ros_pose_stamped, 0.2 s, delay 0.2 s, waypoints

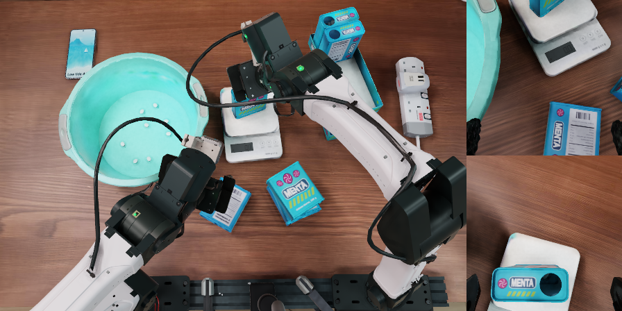R 428 1 191, 53 21 -82, 35 -94 -1, 88. L 228 106 159, 56 -25 -79, -38 -92 2, 88. Camera 25 43 903, 30 1 -95, -1 -100 -2
right_pose: {position: {x: 0.4279, y: 0.0013, z: 0.1910}, orientation: {x: -0.939, y: -0.170, z: -0.294, w: 0.057}}
right_gripper: {position: 0.0879}
left_pose: {position: {x: 0.2275, y: 0.1056, z: 0.1590}, orientation: {x: 0.927, y: -0.180, z: 0.319, w: 0.075}}
left_gripper: {position: 0.0882}

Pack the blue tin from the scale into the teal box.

right_pose: {position: {x: 0.4190, y: 0.0135, z: 0.1623}, orientation: {x: -0.941, y: -0.164, z: -0.290, w: 0.053}}
right_gripper: {position: 0.0882}
left_pose: {position: {x: 0.1795, y: 0.1311, z: 0.1396}, orientation: {x: 0.924, y: -0.198, z: 0.319, w: 0.078}}
